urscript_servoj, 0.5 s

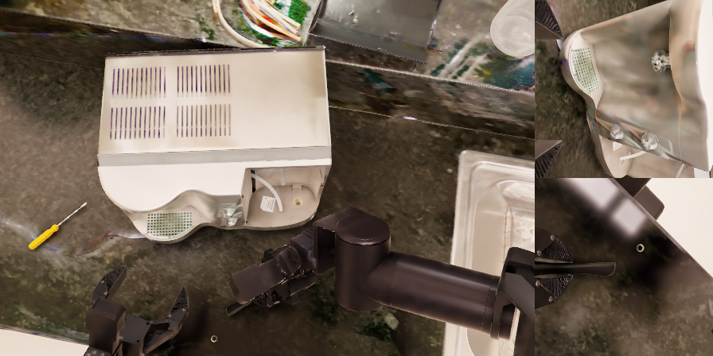R joints -67 -25 105 -97 -11 24 49, 283 42 27, -25 32 -91, 79 62 0, 14. L joints 58 10 4 -142 7 22 -2, 275 219 126, 82 -13 -56, -14 -99 2, 103. Camera 172 7 1138, 29 5 -96, 18 -98 0
servoj([-1.1624, -0.4448, 1.8350, -1.6862, -0.1986, 0.4174, 0.8523]) # right
rq_move(221) # right
servoj([1.0075, 0.1743, 0.0652, -2.4770, 0.1295, 0.3762, -0.0391]) # left
rq_move(0) # left

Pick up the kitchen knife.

servoj([-1.1432, -0.4251, 1.8283, -1.6481, -0.1694, 0.3850, 0.8726]) # right
rq_move(255) # right
